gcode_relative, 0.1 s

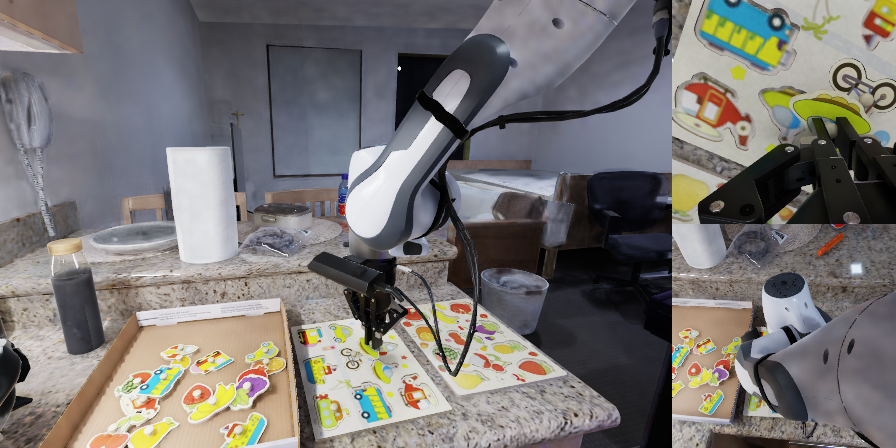R 457 124 59, 1 -1 -100, 96 28 1, 12. Camera 10 421 413, 87 -43 -25, -44 -90 0

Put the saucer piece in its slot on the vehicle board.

G91 G1 X-0.6 Y-0.5 Z-5.7 A-0.1 B0.1 C-0.6 S0.0
